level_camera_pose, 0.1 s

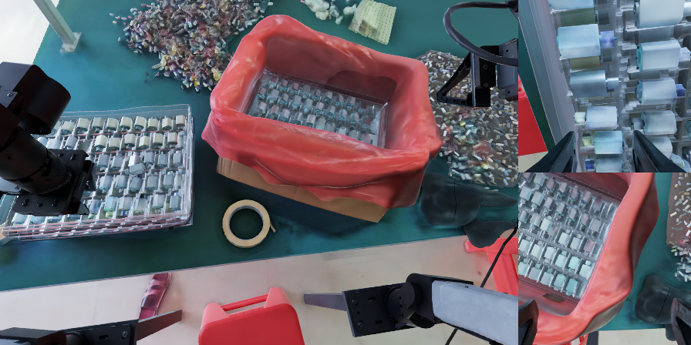R 330 237 258, -4 88 47, 99 -1 10, 98. L -288 420 147, -4 100 -1, -2 1 100, 43. Camera 547, 5 89 45, 100 -6 0
R583559315496588547599499510098 L428605287496600499498501600043

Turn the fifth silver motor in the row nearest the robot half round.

L428605287497600500498500600042
